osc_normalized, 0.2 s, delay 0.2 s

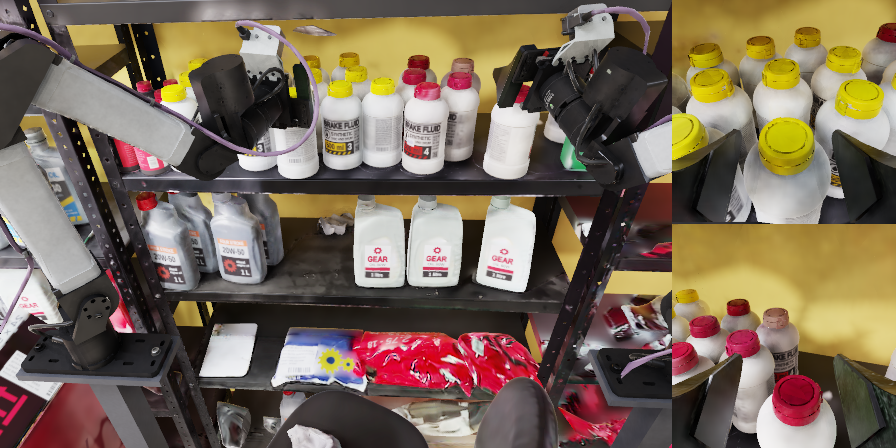R 364 -226 188, 91 27 31, 29 -96 -2, 75. L 370 152 148, 96 -25 12, -25 -97 -2, 76. Camera -411 2 450, 80 9 -59, 8 -100 -4

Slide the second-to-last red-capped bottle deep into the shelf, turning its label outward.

[-0.008, -0.007, 0.011, 0.006, -0.026, 0.200, -0.74, -0.001, 0.003, -0.005, -0.008, 0.003, -0.080, -0.74]
